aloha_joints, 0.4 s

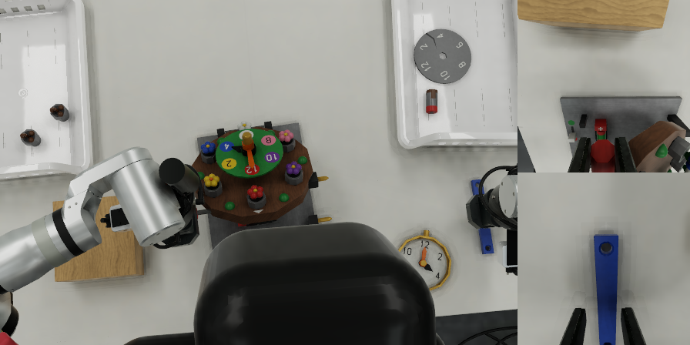R joints -12 -45 4 -77 -45 68 87, 242 -439 29, 0 0 -100, -2 100 0, 32. L joints -46 48 -50 -115 49 85 -70, 264 128 152, 0 -10 -100, 100 8 -1, 20. Camera 134 10 1181, 18 -1 -98, -7 -100 0
[-0.795, 0.836, -0.873, -2.009, 0.863, 1.483, -1.227, 0.22, -0.204, -0.782, 0.069, -1.346, -0.790, 1.188, 1.523, 0.36]

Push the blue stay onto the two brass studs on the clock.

[-0.795, 0.836, -0.873, -2.009, 0.863, 1.483, -1.227, 0.00, -0.227, -0.761, 0.083, -1.282, -0.783, 1.153, 1.499, 0.00]
